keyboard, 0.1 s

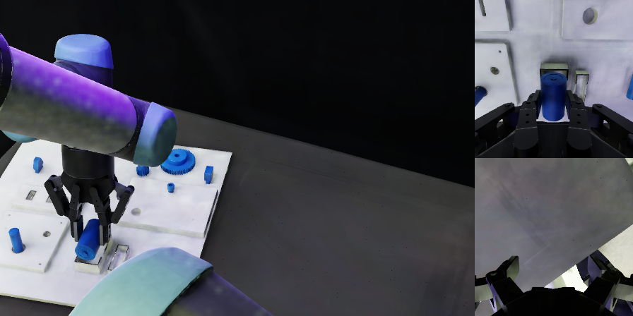R 316 601 571, -1 100 -1, 47 0 -88, 85. L -223 851 811, -5 97 -25, 98 0 -19, 31. Camera 911, 0 66 76, 100 0 0

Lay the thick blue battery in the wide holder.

L> x30
